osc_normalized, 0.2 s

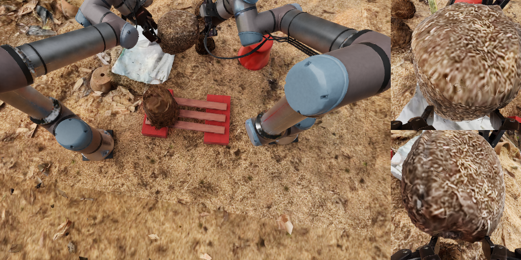R 448 -86 197, 33 48 -81, 89 11 43, 62. L 425 99 187, -4 -47 -88, -99 -13 11, 79. Camera -243 -12 978, 27 -2 -96, -9 -100 -1

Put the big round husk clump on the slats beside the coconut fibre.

[-0.070, -0.090, -0.011, 0.001, -0.001, 0.359, -0.41, -0.304, -0.212, -0.005, -0.001, 0.003, 0.308, -0.78]
